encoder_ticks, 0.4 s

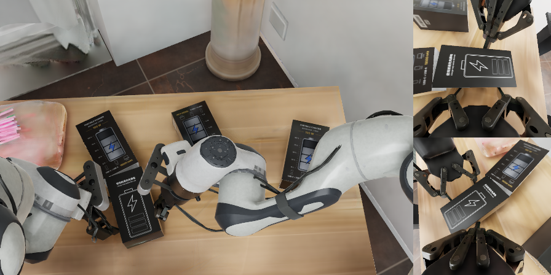R joints 145 -59 -113 -130 -76 149 13, 406 102 61, 4 40 -91, 95 -31 -9, 0. L joints 21 11 -23 -153 -60 151 125, 386 217 30, 1 -50 -86, -94 -29 16, 87. Camera -31 -9 1274, 46 -1 -89, -2 -100 0
3702,1378,765,571,1182,3745,2199,0,2286,2172,1786,310,1367,3761,3471,87

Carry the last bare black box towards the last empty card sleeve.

3753,1300,753,644,1199,3727,2155,0,2280,2206,1790,351,1398,3747,3444,88
